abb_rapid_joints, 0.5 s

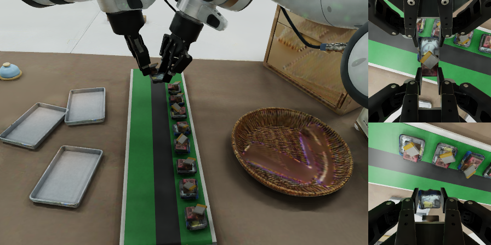R joints 9 49 20 -59 11 106 89, 667 17 111, -16 39 -91, -92 -38 0, 36. L joints -31 22 7 -91 -18 122 53, 644 68 142, 9 -23 -97, -92 -38 0, 25. Camera 6 -17 516, 75 -3 -66, -1 -100 3
T_ROB_R: MoveAbsJ [9.4,48.6,20.3,-58.9,10.5,105.7,89.4], vmax, fine, tool0;
T_ROB_R: g_MoveTo 36.2;
T_ROB_L: MoveAbsJ [-30.9,22.4,6.8,-91.4,-17.6,122.5,53.3], vmax, fine, tool0;
T_ROB_L: g_MoveTo 24.9;

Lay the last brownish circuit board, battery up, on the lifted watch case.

T_ROB_R: g_MoveTo 0.1;
T_ROB_L: MoveAbsJ [-31.5,25.8,6.3,-87.9,-17.0,122.8,51.8], vmax, fine, tool0;
T_ROB_L: g_MoveTo 0.0;
